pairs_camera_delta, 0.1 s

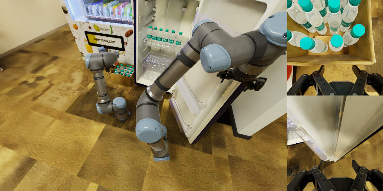R 396 -45 536, 31 33 89, 77 46 -44, 88. L -424 -316 1593, 19 70 68, -32 70 -64, 88. Camera 1095, 0 -67 -74

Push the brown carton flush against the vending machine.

L: position x=-20 y=-37 z=-38 rotation rx=+0.1 ry=+0.1 rz=-0.1 grip=-1
